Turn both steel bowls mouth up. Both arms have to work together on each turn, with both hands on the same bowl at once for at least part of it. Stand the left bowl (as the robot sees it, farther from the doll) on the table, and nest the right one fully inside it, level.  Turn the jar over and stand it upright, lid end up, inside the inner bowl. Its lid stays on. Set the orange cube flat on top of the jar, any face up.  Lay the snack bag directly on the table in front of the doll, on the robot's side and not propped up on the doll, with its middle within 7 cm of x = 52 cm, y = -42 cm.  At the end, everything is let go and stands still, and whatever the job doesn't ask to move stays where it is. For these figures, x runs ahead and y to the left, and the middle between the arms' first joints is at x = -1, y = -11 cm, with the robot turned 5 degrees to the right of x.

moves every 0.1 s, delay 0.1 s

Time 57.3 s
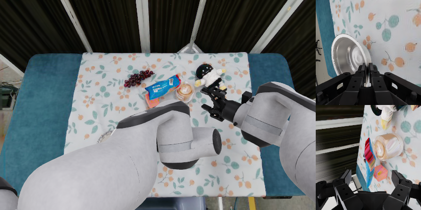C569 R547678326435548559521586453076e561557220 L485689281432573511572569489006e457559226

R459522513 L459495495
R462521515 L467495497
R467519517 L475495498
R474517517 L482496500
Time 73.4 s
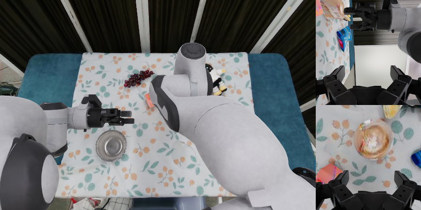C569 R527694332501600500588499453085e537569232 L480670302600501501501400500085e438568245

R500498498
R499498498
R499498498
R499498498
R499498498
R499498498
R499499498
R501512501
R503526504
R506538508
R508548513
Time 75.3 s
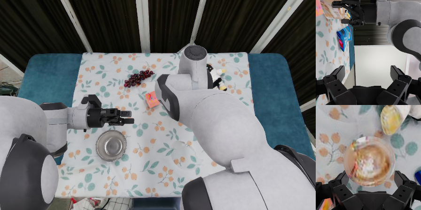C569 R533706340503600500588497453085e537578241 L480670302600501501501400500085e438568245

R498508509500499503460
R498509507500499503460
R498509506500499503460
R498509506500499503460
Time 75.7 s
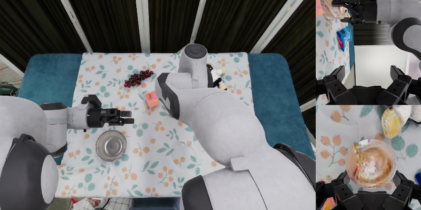C569 R533705341503600500588497452079e537578242 L480670302600501501501400500085e438568245

R498509506500499503460
R498509505500499503460
R498509504
R498509503
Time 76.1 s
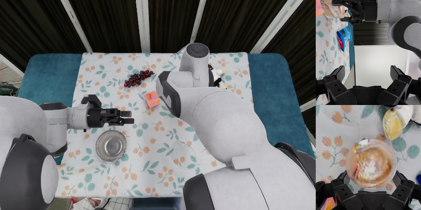C569 R533705342501600500588499453079e538579242 L480670302600501501501400500085e438568245

R498509502
R498510501
R498496501
R498483501
R493469497501498505490
R489455493503497511490
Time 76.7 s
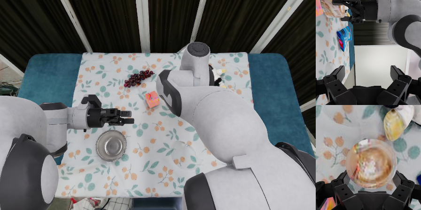C569 R532705342500600500588500453079e539578242 L480670302600501501501400500085e438568245

R484455487504496518490
R483459479505495522490
R483467472506494524490
R483474469507494524490
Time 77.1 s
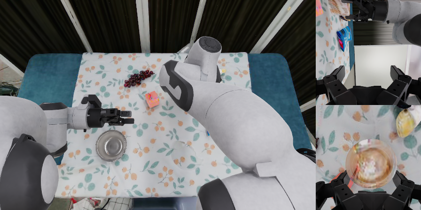C569 R527696342482598502589517457079e543574239 L480670302600501501501400500085e438568245

R483477470508494523490
R482478470508494522490
R482478471508494522490
R482478471508494522490
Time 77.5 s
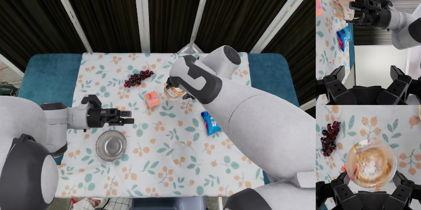C569 R521692337459591505584540463079e550569236 L480670302600501501501400500085e438568245

R483478470508494522490
R483478470507494522490
R483478470507494522490
R483478470506493522490
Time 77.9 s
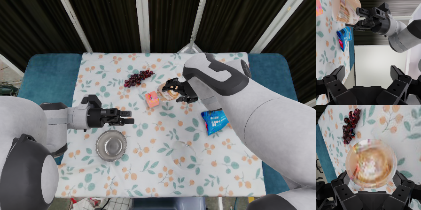C569 R514687332435576509571565473079e556566234 L480670302600501501501400500085e438568245

R482479470506493523490
R482480470506494523490
R482481470506494523490
R482483470506494522490
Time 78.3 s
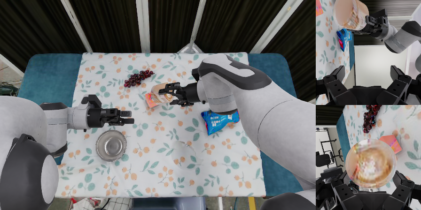C569 R508681326417556508554582482079e561566234 L480670302600501501501400500085e438568245

R481485471506494522490
R480487472506494522490
R480489473505494522490
R482491474505494521490
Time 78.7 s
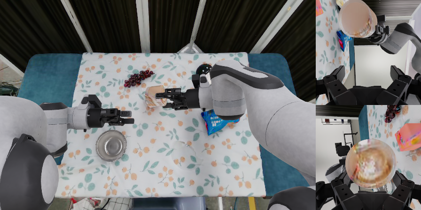C569 R502676321407536507536593490079e564567235 L480670302600501501501400500085e438568245

R486494478503495516490
R489495481502496513490
R490495483502497511490
R490494485501497510490
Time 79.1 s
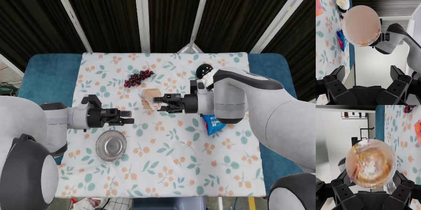C569 R498674316402517503517598496079e567571238 L480670302600501501501400500085e438568245

R490495486501497509490
R493497488500497506490
R493498488500497506490
R493498489500497506490
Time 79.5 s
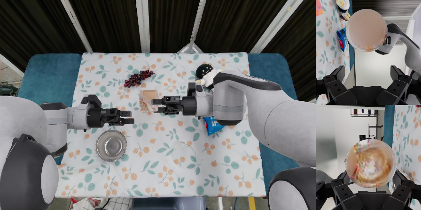C569 R496672314400507501507600499079e569573240 L480670302600501501501400500085e438568245

R492497488500497507490
R494499490500498505490
R496500491499498503490
R497501493
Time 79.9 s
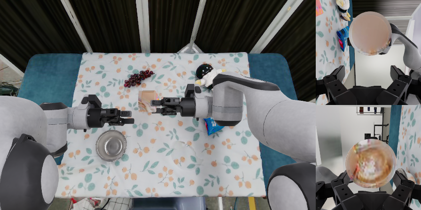C569 R494671313400500500500600501079e570574242 L480670302600501501501400500085e438568245

R498501493
R497501493
R497501492
R498501492
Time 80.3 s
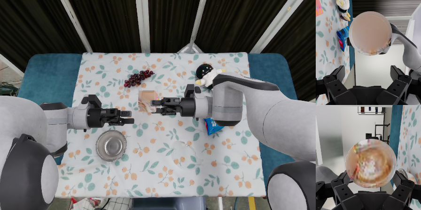C569 R494671313400499500499600501079e570575242 L480670302600501501501400500085e438568245

R499501493
R500501494
R500501495
R500500496
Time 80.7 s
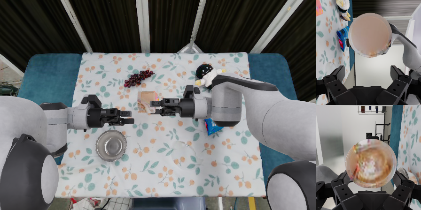C569 R493671312400499499499600500079e570575242 L480670302600501501501400500085e438568245

R501500497
R501499498
R501499499
hold
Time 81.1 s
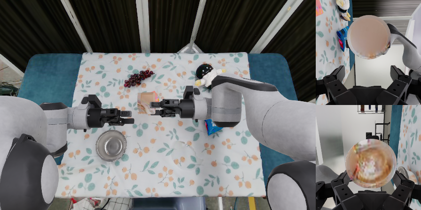C569 R493671311400499498499600500079e570575242 L480670302600501501501400500085e438568245

hold
R501498500
hold
hold
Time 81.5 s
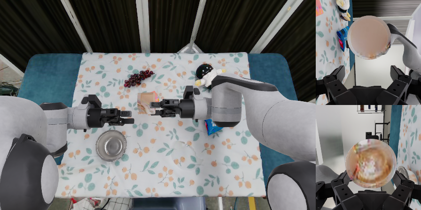C569 R493671311400499498499600499079e570575242 L480670302600501501501400500085e438568245

hold
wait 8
L512499501
L523497502
L522497502
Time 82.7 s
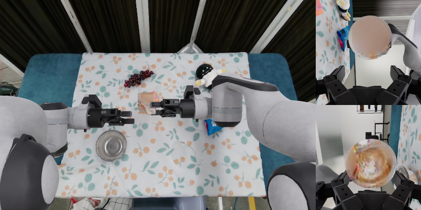C569 R494671311400500498500600499079e570574242 L481671302600501500501400500085e438568245

L526495506
L525494509499498499500
L521494510498497498500
L515495514498497498500
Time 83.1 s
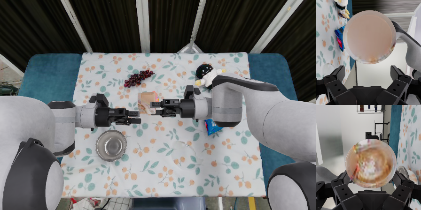C569 R494671311400500498500600499079e570574242 L488670302600502498502400499085e441567244

L509496517498497499500
L504497519498497499500
L503497518499497499500
L503498518499498499500
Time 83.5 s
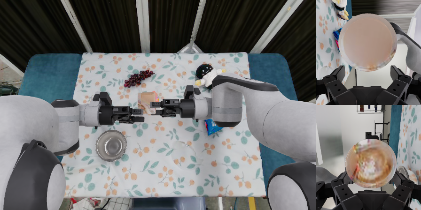C569 R494671311400500498500600499079e570574242 L491669304600502499502400499085e441567244

L503499518498498499500
L502499519498498498500
L502500517498498498500
L502501516498498498500
